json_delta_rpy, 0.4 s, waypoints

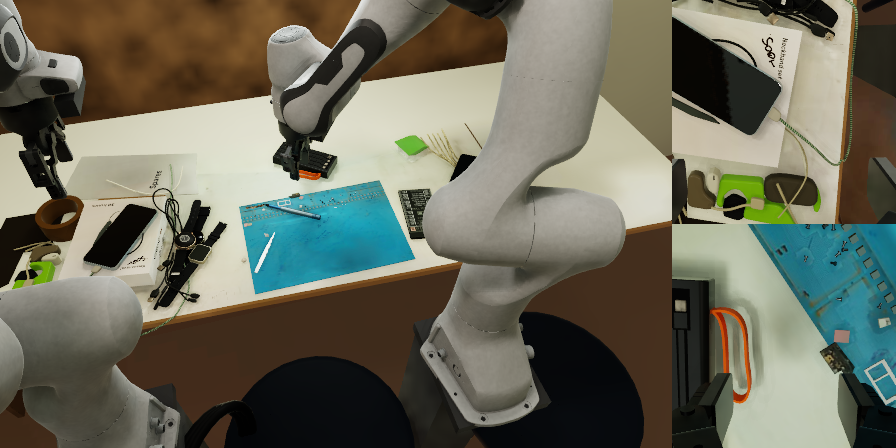R 489 -100 71, 1 -1 -100, -82 57 -1, 51. L 319 312 304, -4 2 -100, -100 1 4, 85. Camera -337 37 849, 62 -17 -76, -26 -96 0

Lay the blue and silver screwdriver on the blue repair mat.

{"right": {"position": {"x": -71.9, "y": 5.4, "z": 0.4}, "rotation": {"roll": 0.3, "pitch": 1.1, "yaw": 0.3}, "grip": 0.45}}
